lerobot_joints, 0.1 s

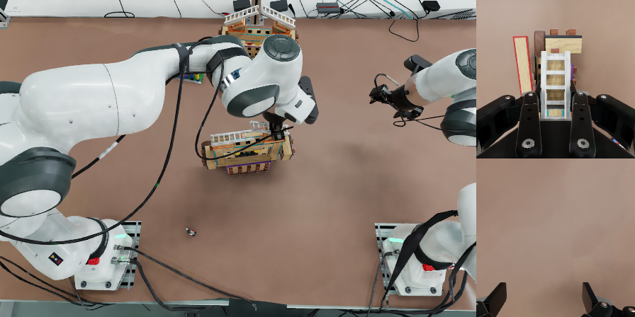R joints -92 66 109 -152 -75 112 95, 419 -410 202, 25 5 -97, -49 -86 -17, 88. L joints -37 16 -24 -103 4 120 19, 309 -40 263, -3 -7 -100, -99 -14 4, 32. Camera -49 58 1044, 33 1 -95, 1 -100 -1
{"right_j1.pos": -92.2, "right_j2.pos": 66.4, "right_j3.pos": 109.0, "right_j4.pos": -152.4, "right_j5.pos": -75.3, "right_j6.pos": 112.1, "right_j7.pos": 95.5, "right_grip.pos": 100, "left_j1.pos": -37.4, "left_j2.pos": 16.3, "left_j3.pos": -24.2, "left_j4.pos": -102.5, "left_j5.pos": 3.8, "left_j6.pos": 120.5, "left_j7.pos": 18.9, "left_grip.pos": 36}

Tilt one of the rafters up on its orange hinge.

{"right_j1.pos": -92.2, "right_j2.pos": 66.4, "right_j3.pos": 109.0, "right_j4.pos": -152.4, "right_j5.pos": -75.3, "right_j6.pos": 112.1, "right_j7.pos": 95.5, "right_grip.pos": 100, "left_j1.pos": -39.3, "left_j2.pos": 17.9, "left_j3.pos": -23.4, "left_j4.pos": -99.4, "left_j5.pos": 7.7, "left_j6.pos": 117.0, "left_j7.pos": 15.3, "left_grip.pos": 0}
